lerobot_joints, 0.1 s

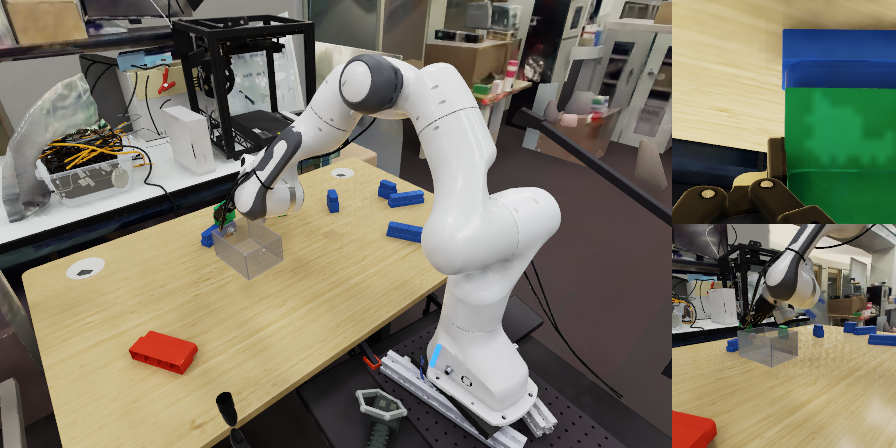R joints -7 45 26 -112 0 196 -25, 727 243 70, 60 36 -71, -51 86 0, 63. Camera -309 514 693, 70 -46 -55, -55 -84 0
{"j1.pos": -6.5, "j2.pos": 44.5, "j3.pos": 26.1, "j4.pos": -111.5, "j5.pos": 0.3, "j6.pos": 195.7, "j7.pos": -25.3, "grip.pos": 72}

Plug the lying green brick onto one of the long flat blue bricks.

{"j1.pos": -6.4, "j2.pos": 46.0, "j3.pos": 26.1, "j4.pos": -110.1, "j5.pos": -0.1, "j6.pos": 195.9, "j7.pos": -25.6, "grip.pos": 26}
